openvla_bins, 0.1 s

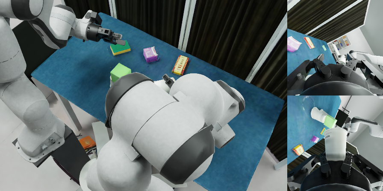R 102 -63 994, -54 -67 52, -49 -25 -83, 51. L -95 -246 1102, 95 28 -10, -8 -7 -99, 85. Camera 1062, 0 -52 -85

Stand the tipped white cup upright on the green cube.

127 120 132 125 123 135 153 133 128 127 119 125 125 255
